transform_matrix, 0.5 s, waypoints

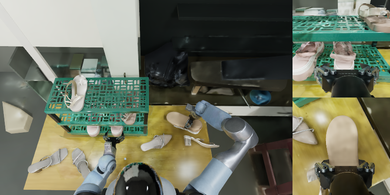R 527 -334 89, 6 13 -99, 90 -44 0, 94. L 432 200 153, 85 0 -53, 0 -100 0, 103. Camera 22 -17 1361, 49 0 -87, 1 -100 1
right matrix: 0.432 0.899 0.065 0.527 0.890 -0.437 0.131 -0.334 0.146 0.001 -0.989 0.089; gripper: 0.094
left matrix: 0.531 -0.003 0.848 0.432 -0.004 -1.000 -0.001 0.200 0.848 -0.003 -0.531 0.153; gripper: 0.103

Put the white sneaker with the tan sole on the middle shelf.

right matrix: 0.454 0.891 -0.026 0.443 0.868 -0.435 0.241 -0.320 0.203 -0.132 -0.970 0.177; gripper: 0.054
left matrix: 0.541 -0.127 0.831 0.350 0.359 -0.859 -0.365 0.210 0.761 0.496 -0.419 0.171
